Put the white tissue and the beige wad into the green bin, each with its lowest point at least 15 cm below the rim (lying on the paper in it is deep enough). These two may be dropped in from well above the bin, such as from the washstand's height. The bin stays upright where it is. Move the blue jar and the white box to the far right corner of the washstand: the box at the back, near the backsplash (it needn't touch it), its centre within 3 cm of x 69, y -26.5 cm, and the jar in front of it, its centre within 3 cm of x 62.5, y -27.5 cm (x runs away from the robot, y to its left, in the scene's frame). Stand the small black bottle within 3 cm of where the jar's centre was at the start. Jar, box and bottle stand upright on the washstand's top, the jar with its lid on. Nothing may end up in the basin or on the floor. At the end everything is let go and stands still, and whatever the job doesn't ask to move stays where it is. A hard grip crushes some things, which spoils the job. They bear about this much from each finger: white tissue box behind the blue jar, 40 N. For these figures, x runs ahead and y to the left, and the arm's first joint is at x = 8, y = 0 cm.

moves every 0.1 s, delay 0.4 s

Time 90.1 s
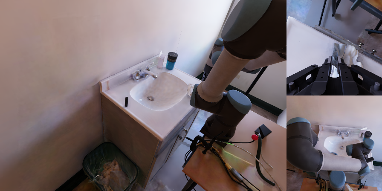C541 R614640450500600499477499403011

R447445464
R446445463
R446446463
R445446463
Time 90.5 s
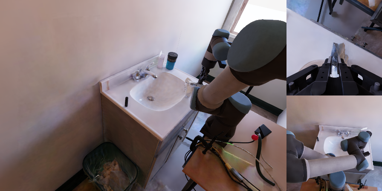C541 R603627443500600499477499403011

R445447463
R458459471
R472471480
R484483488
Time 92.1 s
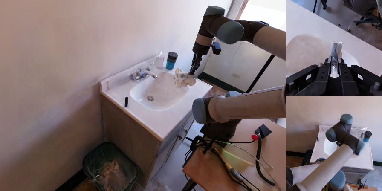C541 R578603426500600500477500403011

R410482497500476500490
R393484488499473499490
R377489474499471499490
R401494475499477499490
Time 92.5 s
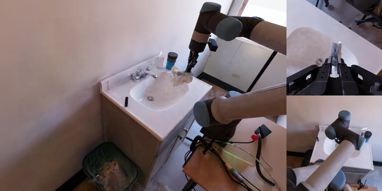C541 R571599426500600501485500401011

R393500461499476499490
R386506444499475499490
R409507452500480499490
R400513434500478499490
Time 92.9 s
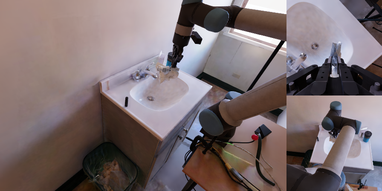C541 R547594424499600501506501400011

R397518417500477499490
R419517430500482499490
R416522414500481499490
R421526403500480499490
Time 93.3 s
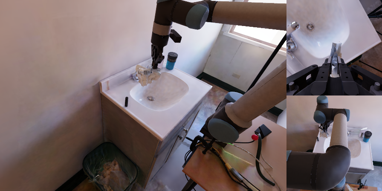C541 R520594412499600500527500404011

R439523421500485499490
R442526413500484499490
R450527413500485499490
R457527418500486499490
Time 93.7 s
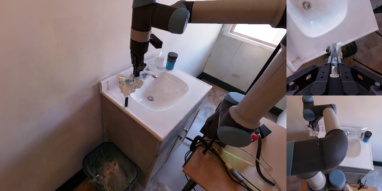C541 R501596395499600500541501409011

R467523432500489499490
R478518453500493499490
R487514472500496499490
R493510486
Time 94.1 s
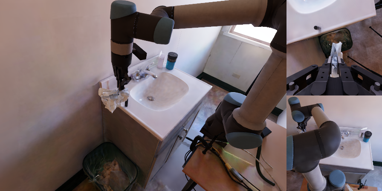C541 R487601374499600500553501415011

R496508494
R498507498
R498507500
R499506501
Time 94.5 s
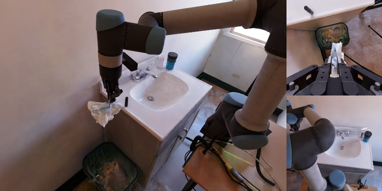C541 R480604361499600500559501419010

R499505501
R500503501
hold
hold
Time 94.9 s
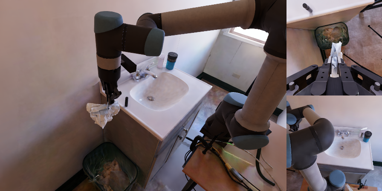C541 R480605360500600500559500420010

R500499501500500500540
R501499501500500500540
R501499501500500500540
R501499501500500500540
